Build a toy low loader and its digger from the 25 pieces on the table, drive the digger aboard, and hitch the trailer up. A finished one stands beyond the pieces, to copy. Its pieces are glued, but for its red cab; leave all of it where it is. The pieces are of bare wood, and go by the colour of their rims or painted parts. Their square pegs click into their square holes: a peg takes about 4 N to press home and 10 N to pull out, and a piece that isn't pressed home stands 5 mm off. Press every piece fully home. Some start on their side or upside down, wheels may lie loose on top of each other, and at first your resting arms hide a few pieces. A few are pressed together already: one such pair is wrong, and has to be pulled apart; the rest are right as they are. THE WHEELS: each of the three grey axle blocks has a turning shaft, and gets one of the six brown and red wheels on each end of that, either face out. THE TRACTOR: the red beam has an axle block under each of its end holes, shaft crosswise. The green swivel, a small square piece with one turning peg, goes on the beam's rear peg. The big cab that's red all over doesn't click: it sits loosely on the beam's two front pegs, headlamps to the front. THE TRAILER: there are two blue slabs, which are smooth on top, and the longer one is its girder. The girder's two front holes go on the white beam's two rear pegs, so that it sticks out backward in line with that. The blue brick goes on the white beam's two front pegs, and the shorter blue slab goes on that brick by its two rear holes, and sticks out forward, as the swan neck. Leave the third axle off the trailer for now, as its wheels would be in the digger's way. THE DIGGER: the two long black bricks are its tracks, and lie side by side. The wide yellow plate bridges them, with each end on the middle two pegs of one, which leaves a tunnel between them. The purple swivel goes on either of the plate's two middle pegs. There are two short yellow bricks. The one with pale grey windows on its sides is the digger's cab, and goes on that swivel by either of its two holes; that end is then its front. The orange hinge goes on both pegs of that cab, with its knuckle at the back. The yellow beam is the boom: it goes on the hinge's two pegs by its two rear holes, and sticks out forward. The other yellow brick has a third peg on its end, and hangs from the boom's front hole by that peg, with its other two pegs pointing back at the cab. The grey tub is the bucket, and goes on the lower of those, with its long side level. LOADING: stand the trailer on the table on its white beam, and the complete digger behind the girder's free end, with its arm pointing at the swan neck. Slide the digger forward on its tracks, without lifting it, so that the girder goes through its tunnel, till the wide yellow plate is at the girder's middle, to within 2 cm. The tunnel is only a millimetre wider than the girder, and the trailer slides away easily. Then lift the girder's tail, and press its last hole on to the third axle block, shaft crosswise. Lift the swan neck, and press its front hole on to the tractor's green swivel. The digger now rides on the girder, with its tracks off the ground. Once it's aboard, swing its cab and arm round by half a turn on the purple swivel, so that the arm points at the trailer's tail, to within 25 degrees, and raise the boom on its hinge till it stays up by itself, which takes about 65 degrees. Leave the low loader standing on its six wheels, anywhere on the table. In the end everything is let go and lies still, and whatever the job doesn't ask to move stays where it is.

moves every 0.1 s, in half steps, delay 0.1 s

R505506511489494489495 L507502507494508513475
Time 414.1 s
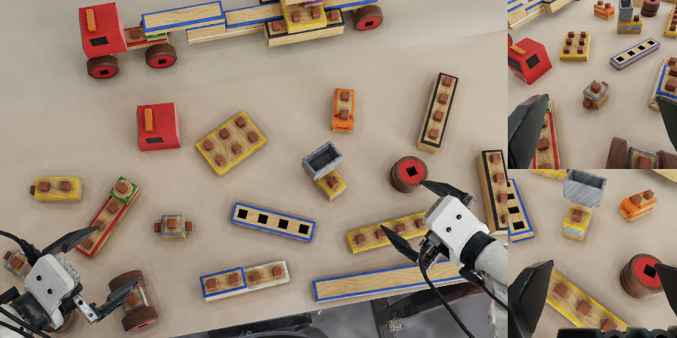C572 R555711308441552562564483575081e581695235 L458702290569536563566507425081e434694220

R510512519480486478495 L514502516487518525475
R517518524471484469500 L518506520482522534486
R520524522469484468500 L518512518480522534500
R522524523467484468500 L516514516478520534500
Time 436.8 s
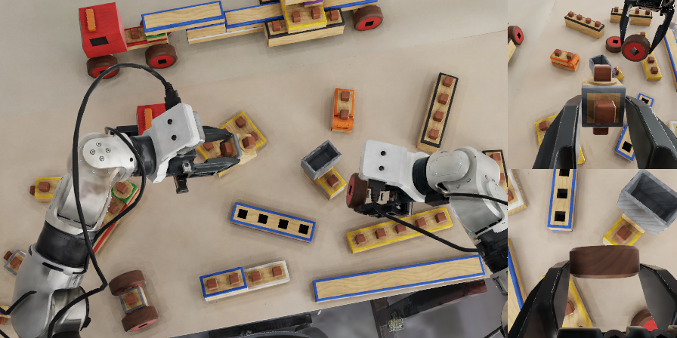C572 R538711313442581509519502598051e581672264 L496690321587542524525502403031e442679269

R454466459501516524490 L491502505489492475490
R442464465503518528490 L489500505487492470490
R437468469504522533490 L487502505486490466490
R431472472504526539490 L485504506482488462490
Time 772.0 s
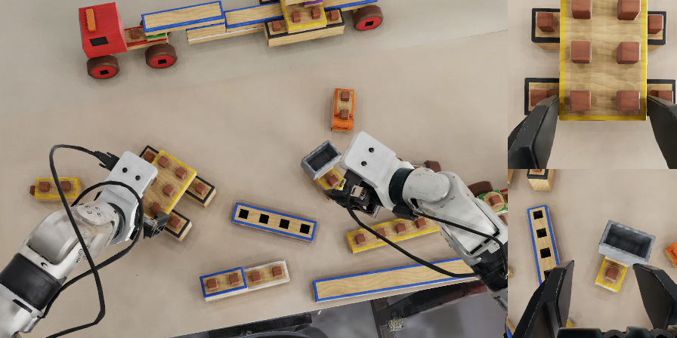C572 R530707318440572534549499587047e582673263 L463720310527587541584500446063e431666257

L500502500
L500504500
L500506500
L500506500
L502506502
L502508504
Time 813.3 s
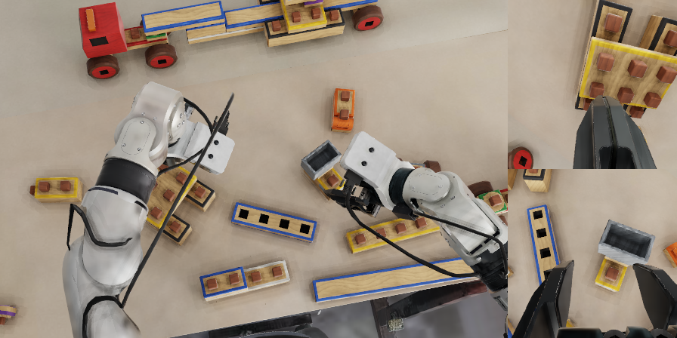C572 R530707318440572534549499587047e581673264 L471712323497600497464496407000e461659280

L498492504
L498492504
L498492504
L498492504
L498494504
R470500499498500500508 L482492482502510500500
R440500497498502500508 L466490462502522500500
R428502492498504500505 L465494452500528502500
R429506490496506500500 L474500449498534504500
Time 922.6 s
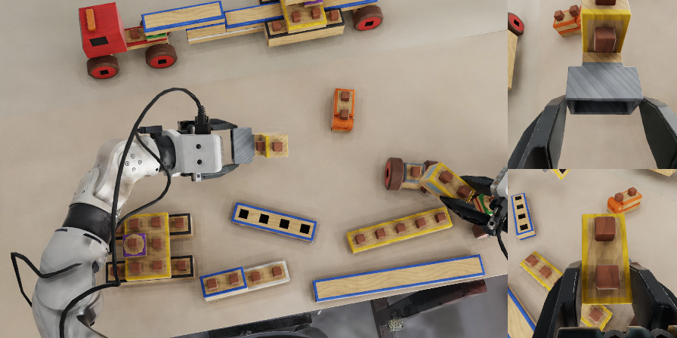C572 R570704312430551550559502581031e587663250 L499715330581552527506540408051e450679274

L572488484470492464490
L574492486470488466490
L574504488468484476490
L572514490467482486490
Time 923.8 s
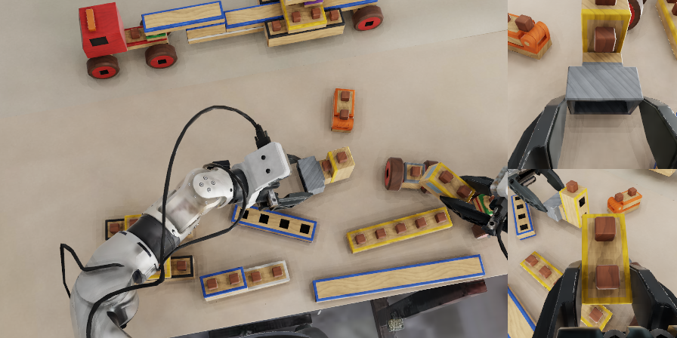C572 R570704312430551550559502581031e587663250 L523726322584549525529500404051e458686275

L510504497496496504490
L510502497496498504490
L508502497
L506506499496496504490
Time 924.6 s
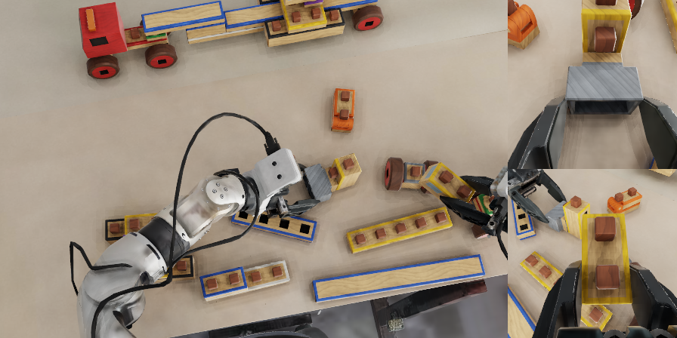C572 R570704312430551550559502581031e587663250 L525729320582551525531497405051e460687275

hold
hold
hold
L500500500500500502514
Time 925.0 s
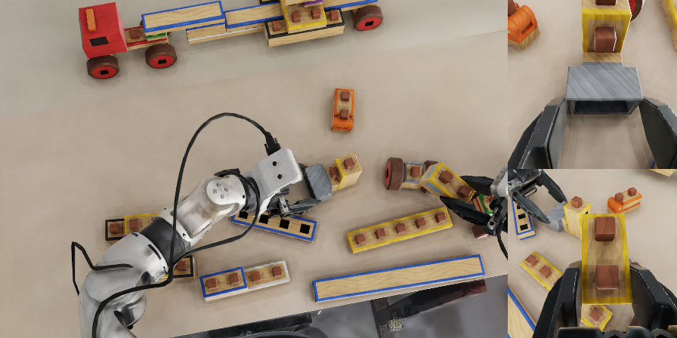C572 R570704312430551550559502581031e587663250 L526729320582551526531497405051e460687275

L500500500500500500512
L496490500500500498509
L494476499
L485460494
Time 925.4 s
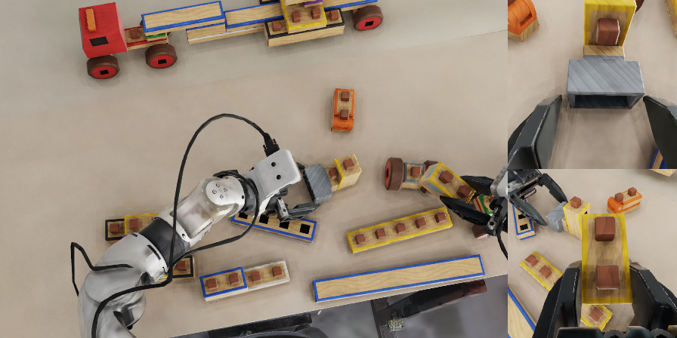C572 R570704312430551550559502581031e587663250 L524730320581553525532497405061e458686275

L481446492
L491454495503502494500
L504470496503502494500
L510480501
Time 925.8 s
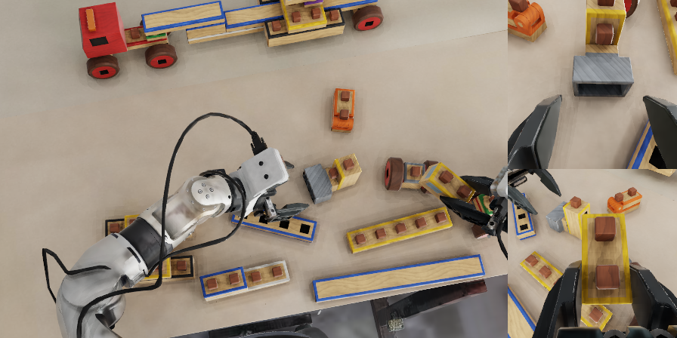C572 R570704312430551550559502581031e587663250 L520726319581553525532497405061e454684274

L508482503
L506482505
L506482505
L504484504
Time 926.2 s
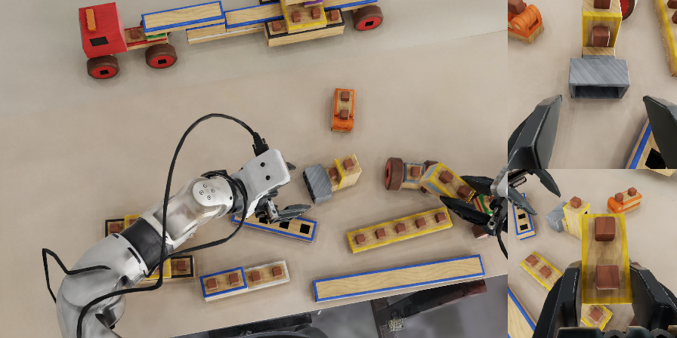C572 R570704312430551550559502581031e587663250 L521725318581553525532497405061e454684274

L503482506
L503482506
L503482506
L504482504
L503482506
L506486503
L506488503
L506488503
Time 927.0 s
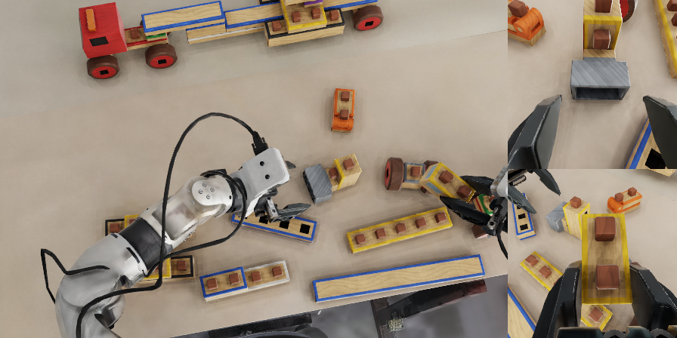C572 R570704312430551550559502581031e587663250 L521724319581552526532497405061e454684274

L504490502
L506490503
L504490502
L504492502
L502492502
L502492502
L502492502
L502492502
L502492502
L502494502
hold
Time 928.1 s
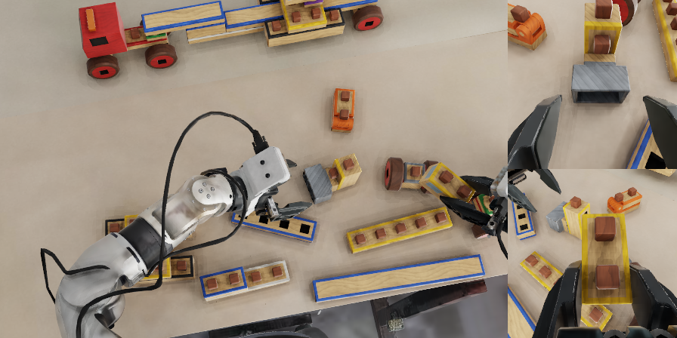C572 R570704312430551550559502581031e586663250 L521724319582552526532497405061e453683274

hold
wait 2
R470502497498496498490 L472494495500494500500
R441502491498490496490 L445488490500488500500
R417506485497484494490 L430486480500486500500
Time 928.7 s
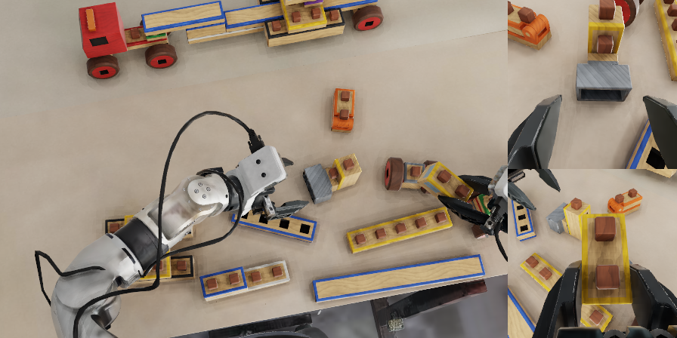C572 R566703312429552548557501582031e586662250 L516722319581551530536498407061e450682273

R437506487496488496490 L458492479498494500500
R435504489498488496490 L456492481498492500500
R429504490498486496490 L446490482498490498500
R413502486499482494490 L426488482498486500500
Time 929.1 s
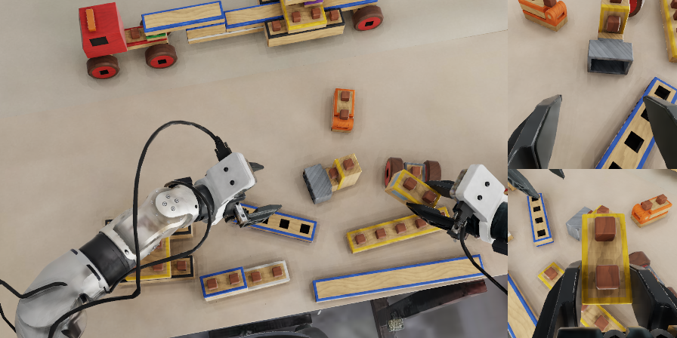C572 R554704310427555542551502586031e586659249 L505720317578552535542498409061e441680267

R437502491498486496490 L455490485500490498500
R435504489498486496490 L458488483500492498500
R427502490501486494490 L446488482500488498500
R411502486499482494490 L425488483500484500500
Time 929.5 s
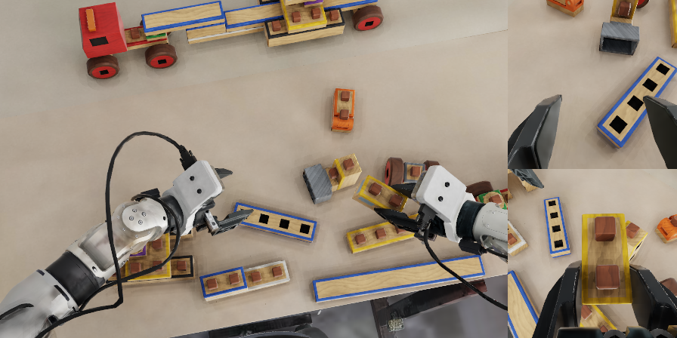C572 R543705308426557536544501590031e586660251 L494718315575552542549499413061e435677260

R435502487498486496490 L453490485498490498500
R435504487498488496490 L453490485498492498500
R427502488501486494490 L442490483498490498500
R411500484501482494490 L426490482498486500500
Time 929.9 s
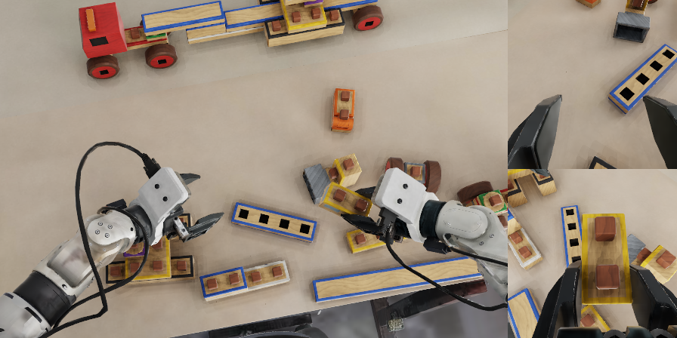C572 R530705307425560530538501593031e585663254 L483716312571552547556499417061e430673253

R439502487501486494490 L451492486500490498500
R439504487499486494490 L449492486500490498500
R429504488501486492490 L440492483498488498500
R413504484499482492490 L424490481498484500500
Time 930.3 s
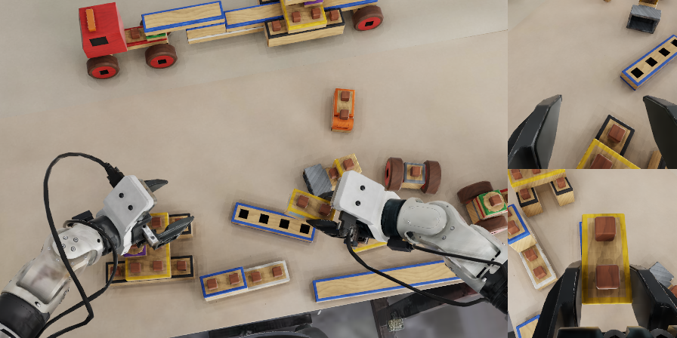C572 R518705305425561523530501595031e583668260 L472713310568551553562500421061e427668246

R443506486499488492490 L447492488498488498500
R443506486499488492490 L443494488498488498500
R433504486501486494490 L431494486498486500500
R413502482501482494490 L413494482498482502500
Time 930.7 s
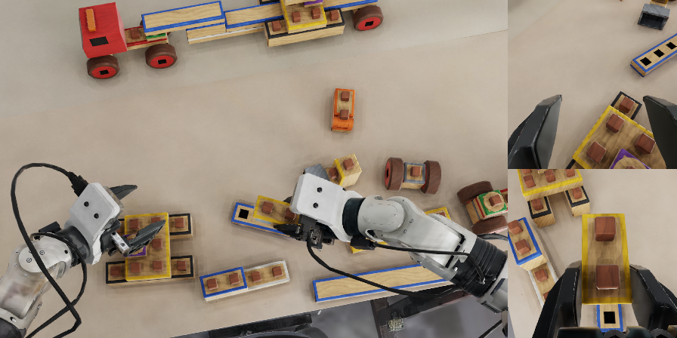C572 R506706303426565517522501597031e578672268 L462710308564550558567500426061e426664241

R441504487501488494490 L439500485496488500500
R443502489501488494490 L437500485496486500500
R433500488501486494490 L427498484496484500500
R415498486501482494490 L412496480496480502500
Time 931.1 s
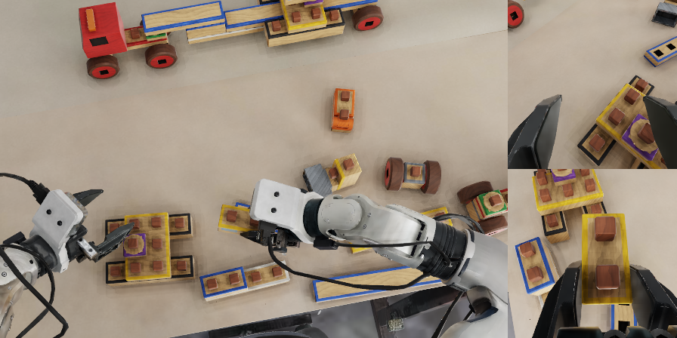C572 R495707301427567510514501599031e570675276 L452708306560550562572500431061e426661237

R443500491501490494490 L433500484496484502500
R443500491501490494490 L431500484496484502500
R431498490503486494490 L424500481496484502500
R417496487503482494490 L410498478496480502500
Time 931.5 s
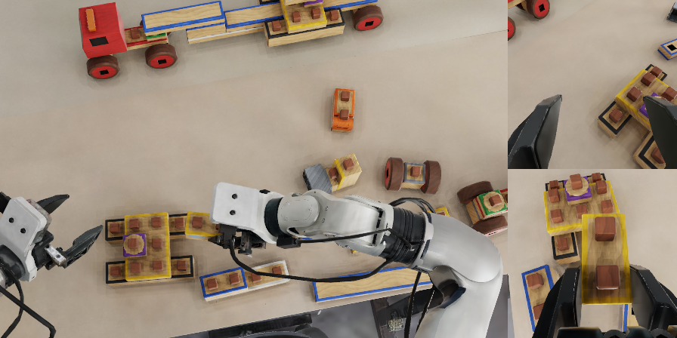C572 R483708299428570503507503600031e559676282 L441705304556550567577499436061e427659235

R442498493503488494490 L428500482496484502500
R452498497504490496490 L455504487496488502500
R452496495504490498490 L475508489496492502500
R451492490504488498490 L483512490496494502500
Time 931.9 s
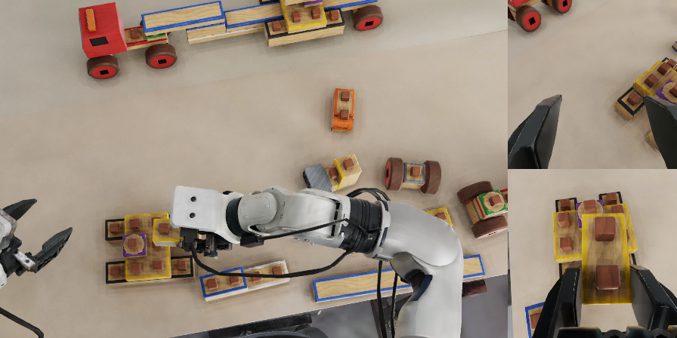C572 R474709298431572498502504600031e549675286 L434704303553549570580499440061e427658234

R458490493504490498490 L483512490496496504500
R464490494506492499490 L483512490494496503500
R468490494506492501490 L483512490494496503500
R472490495506492501490 L485512490494496501500
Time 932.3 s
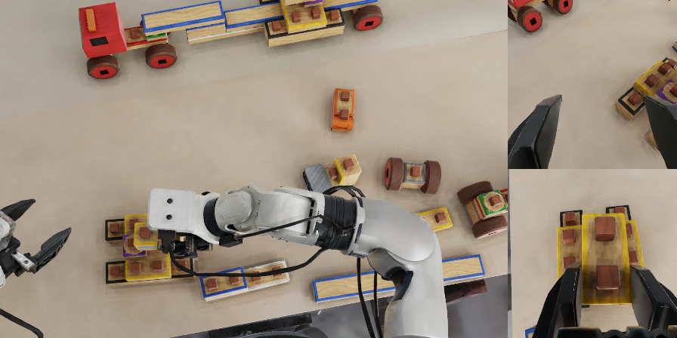C572 R469709297432573496499504600031e543675286 L434704303553549570580500440061e427658234

R473490493506492501490 L485512490496496504500
R471488493506492501490 L485512490496494504500
R471488491506492501490 L487512490496494504500
R479488494506492501490 L487514490494496501500
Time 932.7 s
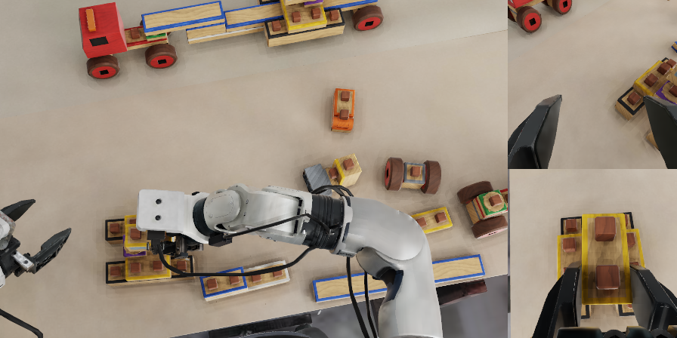C572 R466709297433574495498504600031e540674287 L434704303553549570580500440061e427658234

R485488492506494503490 L485512490494496501500
R487488494506494503490 L483512490494496503500
R487488492506494503490 L485512490494494503500
R487488492506494503490 L483512490494494503500
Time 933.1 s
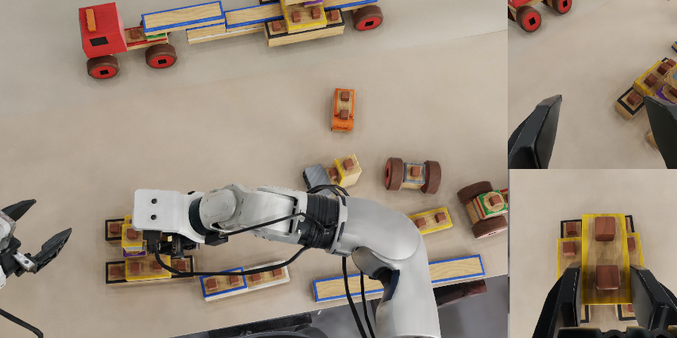C572 R465709297433574495497504600031e539674287 L434704303553549570580499440061e427658234

R487488490506494503490 L485512490496496502500
R487488490506494503490 L485512490496496502500
R487488490506494503490 L485510492496496504500
R487488490504494502490 L485512490494494503500
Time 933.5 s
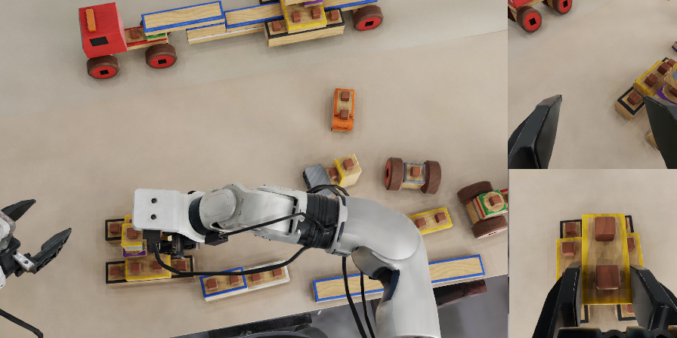C572 R465709297433574495497504600031e539674287 L434704303553549570580500440061e427658234

R487488490504494502490 L485512490494494503500
R491490493504496502490 L485512490494496501500
R491490495504496500490 L485512490494496501500
R491490495504496500490 L485512490494496503500
